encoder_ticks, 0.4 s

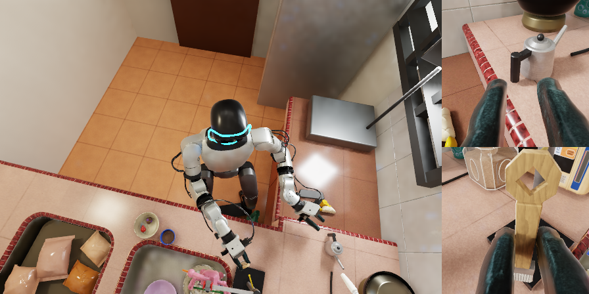R joints -43 -2 12 5 14 46 0, 427 12 229, 86 41 -31, 44 -90 1, 15. L joints -5 36 -6 -3 -46 7 49, 319 354 167, 70 67 -25, 69 -72 0, 25. Camera 371 -66 1127, -43 5 -90, 12 99 0
1559,2027,2184,2104,2213,2572,2046,15,1986,2463,1984,2013,1522,2127,2611,25

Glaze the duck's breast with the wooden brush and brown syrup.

1516,2068,2167,2193,2194,2531,1996,0,1986,2463,1984,2013,1522,2127,2611,26
